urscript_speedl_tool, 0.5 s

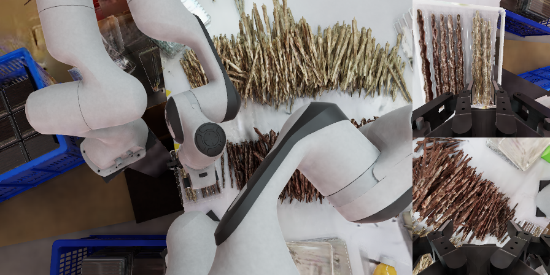R 279 685 69, 1 100 -3, -77 -1 -64, 85. L -64 948 98, -22 97 -6, -94 -23 -25, 27. Camera 994, 0 98 19, 100 0 0

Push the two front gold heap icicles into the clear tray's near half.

speedl(in_tool([0.000, 0.000, 0.000, 0.00, 0.00, 0.00]), a=5) # right
rq_move(0) # right
speedl(in_tool([0.005, -0.046, -0.135, -0.03, -0.01, 0.00]), a=5) # left
rq_move(90) # left
